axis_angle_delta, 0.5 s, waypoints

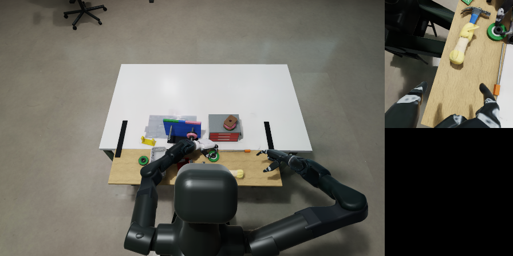R 389 -305 178, -16 47 -87, 95 30 -2, 79, tips 8 75 177, 7 171 186, -5 90 119, -23 94 124, -42 95 121. L 503 -67 23, -29 -30 -91, 69 -73 2, 29, tips -14 110 164, -14 164 173, 1 110 113, 22 112 112, 38 116 113. Camera -89 12 1257, 53 4 -85, 4 -100 -1

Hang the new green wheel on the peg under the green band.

right position: 0.0 0.0 0.0; rotation: 0.81 -0.10 -0.57 0.1; gripper: 8.4; thumb: 0.0 0.0 0.0; index: 0.0 -0.1 0.0; little: 0.0 0.0 0.0
left position: -0.3 -0.1 2.0; rotation: 0.80 0.59 -0.12 0.7; gripper: 0.0; thumb: 0.0 0.0 0.0; little: 0.0 0.0 0.0
